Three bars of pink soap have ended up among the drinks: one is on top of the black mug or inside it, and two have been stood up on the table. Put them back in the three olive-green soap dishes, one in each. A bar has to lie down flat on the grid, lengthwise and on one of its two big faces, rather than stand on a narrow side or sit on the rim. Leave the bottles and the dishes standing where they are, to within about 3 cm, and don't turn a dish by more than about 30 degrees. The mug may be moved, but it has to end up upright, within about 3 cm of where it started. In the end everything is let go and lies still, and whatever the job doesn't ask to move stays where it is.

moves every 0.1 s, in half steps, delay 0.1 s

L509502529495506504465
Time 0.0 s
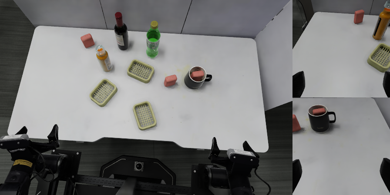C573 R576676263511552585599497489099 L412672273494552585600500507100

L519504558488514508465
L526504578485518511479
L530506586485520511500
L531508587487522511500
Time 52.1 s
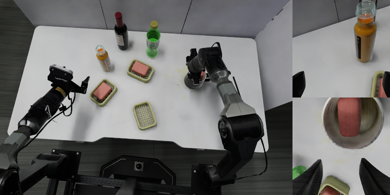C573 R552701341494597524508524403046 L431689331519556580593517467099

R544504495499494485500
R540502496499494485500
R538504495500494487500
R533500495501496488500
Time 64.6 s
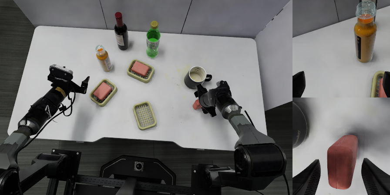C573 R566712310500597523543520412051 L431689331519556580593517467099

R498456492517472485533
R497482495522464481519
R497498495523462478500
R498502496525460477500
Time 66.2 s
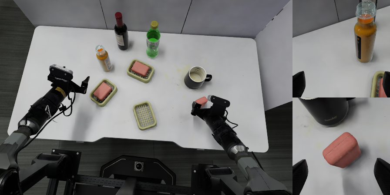C573 R565710303493576565596523483084 L431689331519556580593517467099

R504502494522456481500
R507500492520454482500
R509500491519452480500
R508504489516454481500
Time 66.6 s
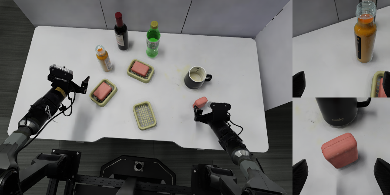C573 R567710302483567572599513511084 L431689331519556580593517467099

R507506488512458483500
R506506490510466489500
R506504490506470490500
R506504490507472492500
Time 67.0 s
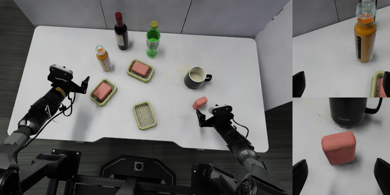C573 R569710300475565572596506529084 L431689331519556580593517467099

R509502491507472492500
R508498494507474492500
R507496501505484493500
R504496505505492496500
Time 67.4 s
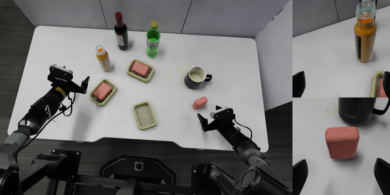C573 R570710297467563570591501542084 L431689331519556580593517467099

R505498506
R505498506
R505498506
R505498506
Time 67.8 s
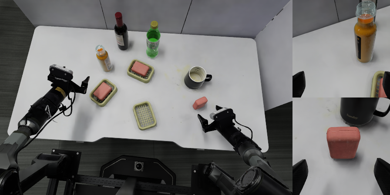C573 R570710297467563570590500543084 L431689331519556580593517467099

R505498506
R505498506
R505498506
R503498507
R503498507
R503498507
R503498507
R495514527500496500500
R489526541501494502500
R488530548
R494526547501498497500
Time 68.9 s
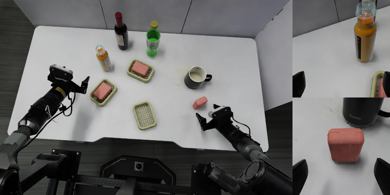C573 R567714301464563569589502546084 L431689331519556580593517467099

R499516534
R500516529
R499516525
R499516525
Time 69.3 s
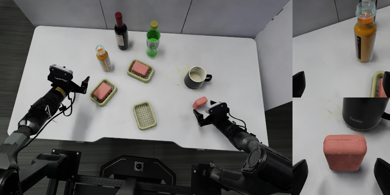C573 R566717305463563568589502546084 L431689331519556580593517467099

R500514524
R500514522
R500514522
R500512522
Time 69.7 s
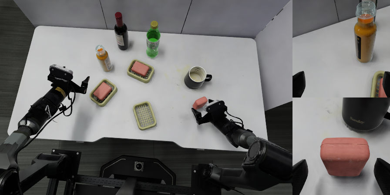C573 R565719307464564568589502546084 L431689331519556580593517467099

R501508520
R501506515
R502502513
R503502510
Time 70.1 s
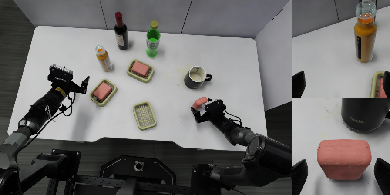C573 R565720308464564568589501546084 L431689331519556580593517467099

R503500510
R503500510
R503500510
R503500510
R503500510
R502500508
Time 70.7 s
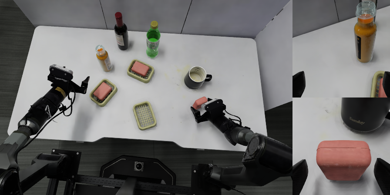C573 R565720309464564568589501546084 L431689331519556580593517467099

R502500504
hold
hold
hold
R501500502502500499460
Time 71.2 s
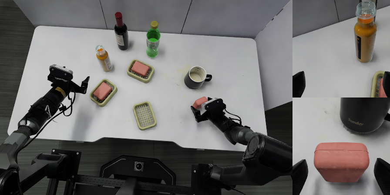C573 R565720309464564568589501546084 L431689331519556580593517467099

R501500502503500501460
R501500502501500502472
R500500500501500502488
R498498501501500502488
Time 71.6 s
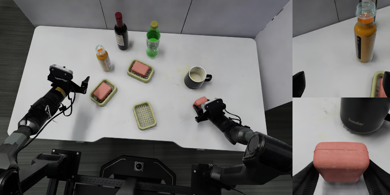C573 R565720309464564568589500546055 L431689331519556580593517467099

R498498501501500502488
R498482501
R500464500
R496450500503496496490
R491442500505490491490
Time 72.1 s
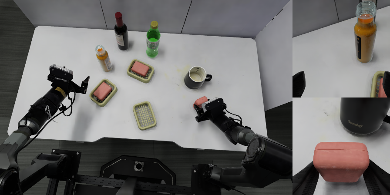C573 R565717309464564568589500546055 L431689331519556580593517467099

R479454499508480480490
R468468498511472472490
R465480497514468469490
R466482499515466466490
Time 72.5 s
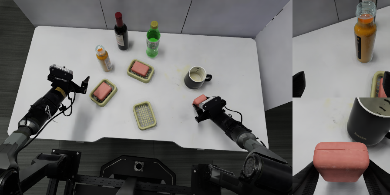C573 R561712309463565566583490556055 L431689331519556580593517467099

R468486498515466466490
R466486499515466466490
R466488499517464465490
R468488498518466467490
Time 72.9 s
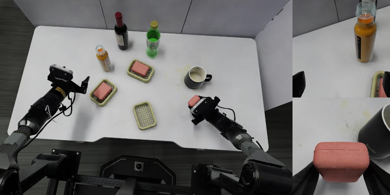C573 R554711307461568563564471571055 L431689331519556580593517467099

R469488499518466467490
R469488499518468467490
R469490499516468468490
R470488501516468468490
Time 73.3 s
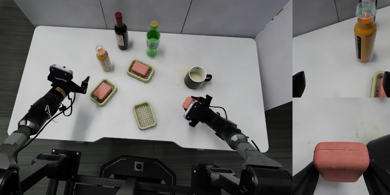C573 R548712306461570559541455580055 L431689331519556580593517467099

R470488501517468470490
R470488501518468469490
R469488499518468469490
R471488499518468469490
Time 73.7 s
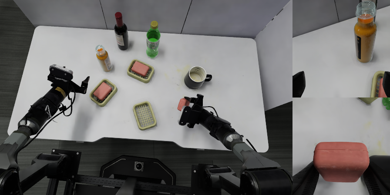C573 R543712305462573557515444582055 L431689331519556580593517467099

R471488500517468470490
R471488500517468470490
R469488499517468470490
R469488499516468468490
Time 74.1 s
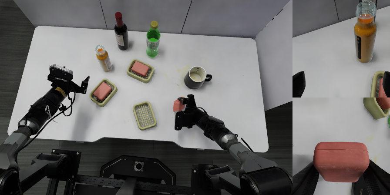C573 R538712304463575555492439579055 L431689331519556580593517467099

R471488499517468470490
R471488499517470470490
R471490499517468470490
R471490499517468470490
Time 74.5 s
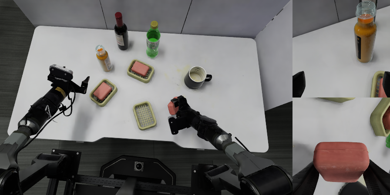C573 R533711302466577553462437568055 L431689331519556580593517467099

R472490498515468471490
R471494496514468469490
R471494496514468469490
R471494496516468468490
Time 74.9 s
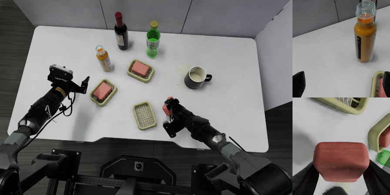C573 R528711301468579553444439556055 L431689331519556580593517467099

R471494496516466468490
R471494496515466466490
R471494496515466466490
R471494496515468466490
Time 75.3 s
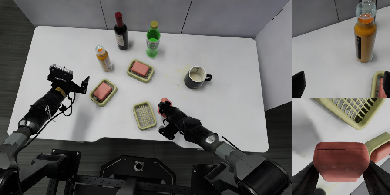C573 R523711300471580552423448537055 L431689331519556580593517467099

R473496495514470469490
R473494495514470469490
R473494495514468469490
R471494494515466466490
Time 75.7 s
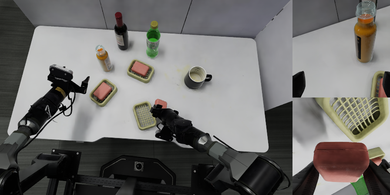C573 R517711298474581552409462514055 L431689331519556580593517467099

R471496494513468467490
R472496493513468467490
R472496493514468469490
R472498493514468469490
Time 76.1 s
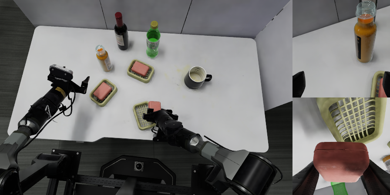C573 R511711296478582553403478493055 L431689331519556580593517467099

R468502493516468468490
R468504493516470468490
R477500498511478477490
R486504502508486485490
